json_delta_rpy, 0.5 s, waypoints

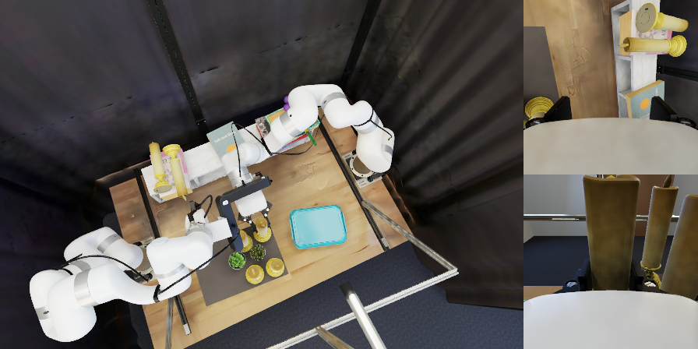R -118 33 278, -99 -1 -14, -1 100 0, 40. L -29 214 405, 48 -6 -87, 87 -9 49, 89. Camera -294 112 1481, 29 -13 -95, -41 -91 0

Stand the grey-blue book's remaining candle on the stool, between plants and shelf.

{"right": {"position": {"x": -5.5, "y": 0.7, "z": -5.2}, "rotation": {"roll": -0.1, "pitch": 0.0, "yaw": 0.0}, "grip": 0.00}}
